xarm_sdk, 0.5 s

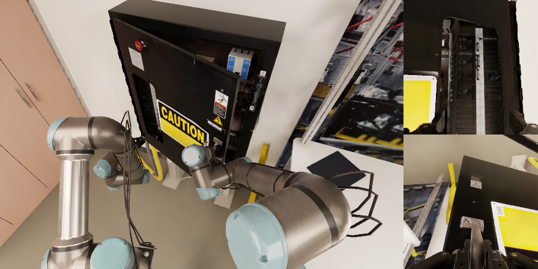R 480 -12 44, 60 -24 -76, 36 93 -1, 20. L 646 418 -38, 96 -22 -18, 22 97 0, 87. Camera -122 9 868, 66 4 -75, 9 -100 3
right.set_servo_cartesian([479.7, -11.7, 44.3, -179.4, 40.3, 159.5])
right.set_gripper_position(194)
left.set_servo_cartesian([646.5, 418.1, -38.4, 179.7, 79.8, 166.8])
left.set_gripper_position(846)

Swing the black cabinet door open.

right.set_servo_cartesian([447.1, 17.4, 43.3, -179.9, 39.8, 156.1])
right.set_gripper_position(1)
left.set_servo_cartesian([646.5, 418.1, -38.5, 180.2, 79.8, 167.2])
left.set_gripper_position(847)
